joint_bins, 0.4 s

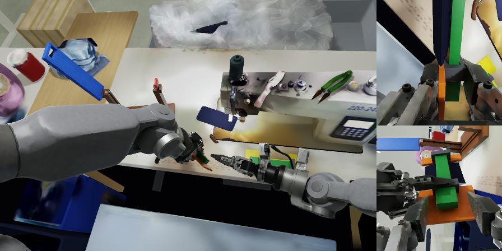R joints -151 -37 76 113 146 7 -33, 400 52 154, 31 94 -12, 17 -17 -97, 50. L joints 96 70 -54 -118 138 -1 -30, 414 107 143, 17 -17 -97, 69 -68 24, 25. Camera 154 -2 870, 44 18 -88, 8 -98 -16

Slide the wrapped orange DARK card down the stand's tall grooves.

131 122 129 129 114 150 134 146 121 125 132 147 108 130 102 0
